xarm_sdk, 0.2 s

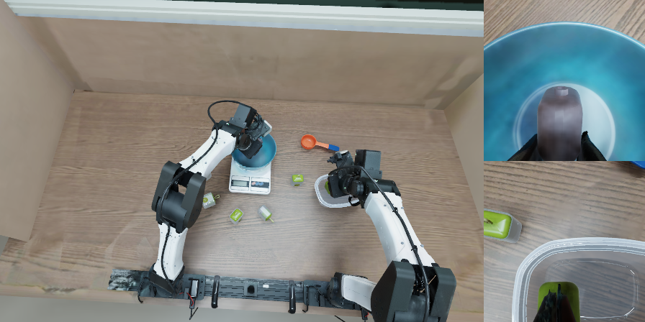R 333 -245 135, 47 17 -87, 29 -96 -2, 3. L 467 19 105, 34 -35 -87, -72 -70 -1, 21. Camera -18 32 928, 46 3 -89, 5 -100 0
right.set_servo_cartesian([332.8, -245.2, 135.4, -178.4, -29.9, 16.3])
right.set_gripper_position(27)
left.set_servo_cartesian([466.7, 18.5, 105.4, -179.7, -29.1, -46.1])
left.set_gripper_position(196)

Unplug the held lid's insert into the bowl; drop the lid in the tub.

right.set_servo_cartesian([325.7, -250.6, 105.9, -179.1, -28.3, 14.5])
right.set_gripper_position(0)
left.set_servo_cartesian([463.0, 16.6, 73.0, -181.5, -27.1, -44.3])
left.set_gripper_position(0)
